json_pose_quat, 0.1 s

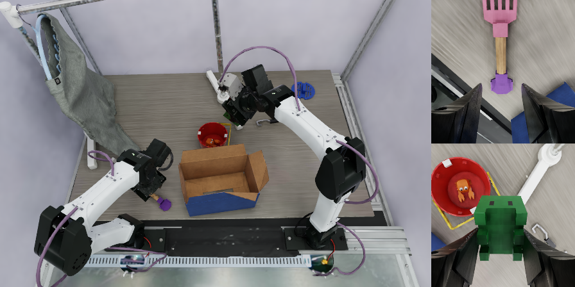R 394 -51 194, 47 48 -73, 81 -57 14, 52. L 154 251 74, 20 27 -94, 80 -60 -1, 47. Camera -175 17 950, 51 1 -86, -1 -100 -2
{"right": {"position": [0.394, -0.051, 0.194], "rotation": [0.104, -0.815, -0.451, -0.349], "gripper": 0.052}, "left": {"position": [0.154, 0.251, 0.074], "rotation": [0.079, -0.881, -0.442, -0.151], "gripper": 0.047}}

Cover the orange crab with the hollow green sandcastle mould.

{"right": {"position": [0.387, -0.016, 0.185], "rotation": [0.098, -0.826, -0.469, -0.297], "gripper": 0.011}, "left": {"rotation": [0.080, -0.881, -0.442, -0.151], "gripper": 0.046}}
